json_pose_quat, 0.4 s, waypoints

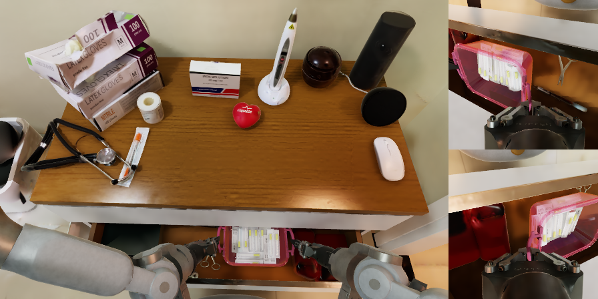R 294 -168 -233, 43 36 -83, 6 90 43, 8. L 298 53 -220, 45 -41 -79, -3 88 -47, 6. Camera 113 38 627, 49 0 -87, 1 -100 1
{"right": {"position": [0.294, -0.168, -0.233], "rotation": [0.208, 0.079, 0.952, 0.208], "gripper": 0.008}, "left": {"position": [0.298, 0.053, -0.220], "rotation": [0.220, -0.071, 0.944, -0.235], "gripper": 0.006}}

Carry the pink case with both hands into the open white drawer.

{"right": {"position": [0.285, -0.166, -0.262], "rotation": [0.253, 0.059, 0.950, 0.172], "gripper": 0.000}, "left": {"position": [0.291, 0.052, -0.248], "rotation": [0.268, -0.049, 0.939, -0.209], "gripper": 0.000}}
